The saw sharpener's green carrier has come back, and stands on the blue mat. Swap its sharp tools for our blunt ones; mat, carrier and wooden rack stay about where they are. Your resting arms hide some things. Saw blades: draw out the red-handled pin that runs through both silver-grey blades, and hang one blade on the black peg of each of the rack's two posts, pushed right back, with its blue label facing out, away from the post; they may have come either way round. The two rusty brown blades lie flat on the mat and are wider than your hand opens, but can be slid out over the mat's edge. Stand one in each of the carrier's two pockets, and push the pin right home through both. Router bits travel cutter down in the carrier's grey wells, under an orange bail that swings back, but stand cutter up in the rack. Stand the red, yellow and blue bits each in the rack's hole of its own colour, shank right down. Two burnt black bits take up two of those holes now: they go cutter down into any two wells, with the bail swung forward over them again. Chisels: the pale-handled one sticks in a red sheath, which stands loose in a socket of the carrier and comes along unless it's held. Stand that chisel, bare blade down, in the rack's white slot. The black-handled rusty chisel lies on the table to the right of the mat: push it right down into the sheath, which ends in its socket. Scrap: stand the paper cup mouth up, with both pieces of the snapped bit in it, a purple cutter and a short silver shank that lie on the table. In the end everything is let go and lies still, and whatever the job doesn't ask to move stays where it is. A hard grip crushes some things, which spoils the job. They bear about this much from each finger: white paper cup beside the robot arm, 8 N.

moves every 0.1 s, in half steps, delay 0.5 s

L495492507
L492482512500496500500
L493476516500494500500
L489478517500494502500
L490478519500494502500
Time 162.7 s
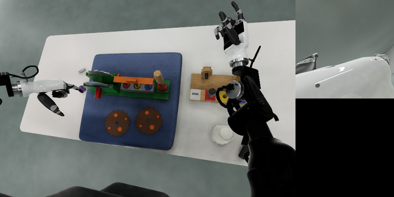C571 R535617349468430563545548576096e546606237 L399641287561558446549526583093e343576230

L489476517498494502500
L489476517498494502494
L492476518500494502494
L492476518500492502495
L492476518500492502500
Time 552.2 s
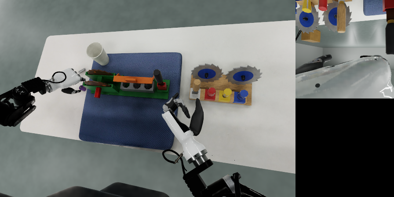C571 R504625284530543585406501533053e572606198 L382680315521596484557501582022e354586247

L497470505
L500470508
L503470512504500501490
L505470513
L505470513504500501490
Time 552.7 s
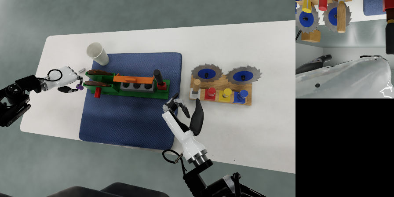C571 R504625284530543585406501533053e572606198 L382674315521596484557501582022e352582245

L508470517
L508470517506500501490
L508472517506500501490
L507472515
L508472517504500501490
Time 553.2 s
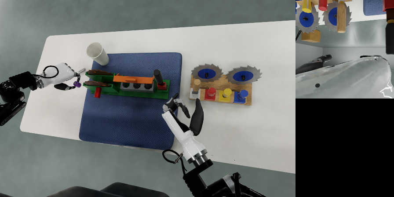C571 R504625284530543585406501533053e572606198 L382668316520597486557500582022e350579244

L510472516
L510474516
L510474518504500501490
L514474517
L516474517504500501490
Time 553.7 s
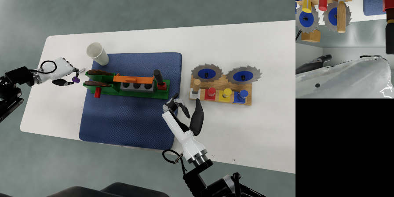C571 R504625284530543585406501533053e572606198 L384661320520597488557498582022e350577244

L514474517506500501490
L514476517
L514478517
L514476519504502499490
L516476519
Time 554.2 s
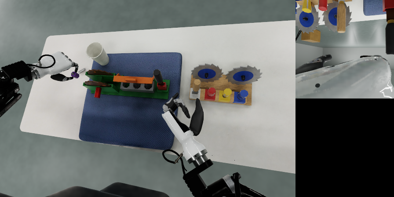C571 R504625284530543585406501533053e572606198 L387656323519598491557497582022e351575245

L514476517504500501490
L514476517
L516478519504500501490
L516478519
L516478519504502501490
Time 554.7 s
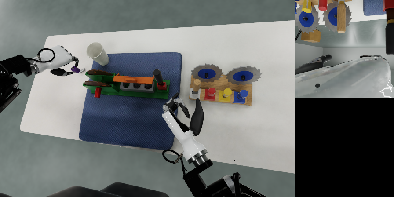C571 R504625284530543585406501533053e572606198 L390651327518598493557495582022e352573246

L514478519
L516478519504500501490
L516478519
L518478519504500501490
L517480521506502501490
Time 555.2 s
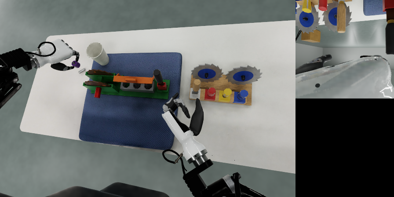C571 R504625284530543585406501533053e572606198 L393646331517598496557494582022e354572248

L517480521
L516480519504500501490
L518480519
L521482520504500501490
L519482521506500501490
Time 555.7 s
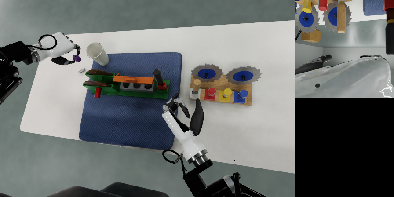C571 R504625284530543585406501533053e572606198 L397642335516599498558492581022e356572250

L519482521
L517484521504500501490
L513488514
L513490512504502501490
L511490514
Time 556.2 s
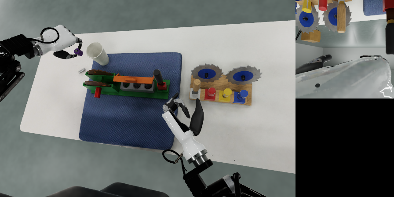C571 R504625284530543585406501533053e572606198 L401638339515599501558490581022e359571253

L514490515504500501490
L513490514
L513492512504500501490
L511492512
L510494510504502501490
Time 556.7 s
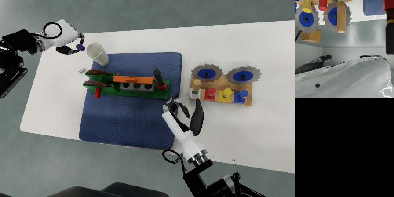C571 R504625284530543585406501533053e572606198 L404636343514599504558488580022e361571255

L510496510
L510498510504500501490
L508498510
L510500506504500501490
L508500507
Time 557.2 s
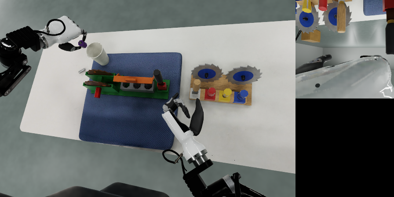C571 R504625284530543585406501533053e572606198 L407635346513599507559487580022e363571257

L509500504
L505498505
L503500503502500502490
L503502503
L507506503504502499490
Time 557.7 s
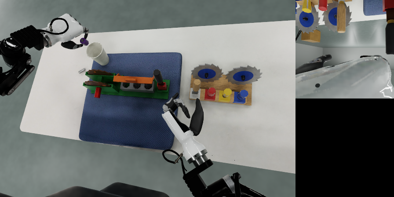C571 R504625284530543585406501533053e572606198 L409635348512599510559485580022e365572258

L507506503
L504508501502500502490
L505506503
L506506501502500502490
L502502502
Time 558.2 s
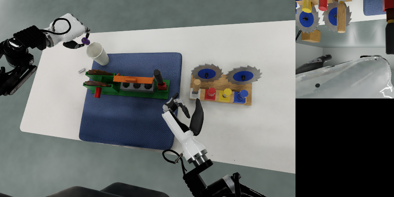C571 R504625284530543585406501533053e572606198 L410635348511599511559484579022e365572258

hold
hold
hold
L500508502
L500516502
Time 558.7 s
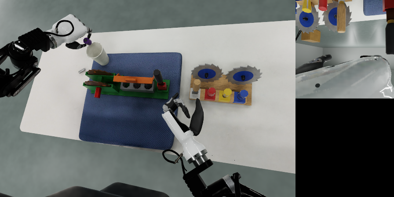C571 R504625284530543585406501533053e572606198 L410637349510599513559483579022e366573259

L498522502
L498522502
L498522500
L500524500
L500526500
L500526500
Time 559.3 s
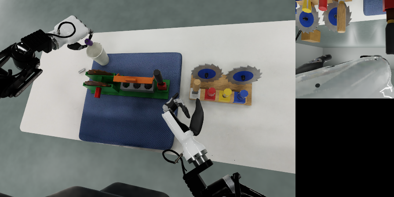C571 R504625284530543585406501533054e572606198 L411639349510599513559483579022e366574259

L498526500
L498524500
L498526500
L500524500
L500516500
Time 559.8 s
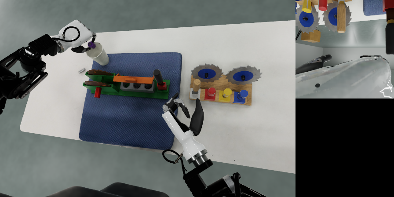C571 R504625284530543585406501533054e572606198 L411645349510599513559483579022e367577260

L500512500
L498510502
L498508500
hold
L498500500500502500514
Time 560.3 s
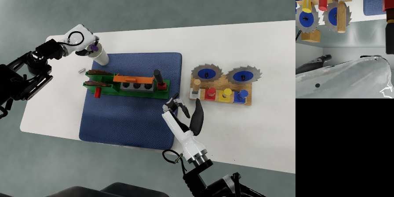C571 R504625284530543585406501533054e572606198 L411651349510599513559483579022e368580260

L498498502502500500513
L498498502502500500509
hold
L498496500
L498490500
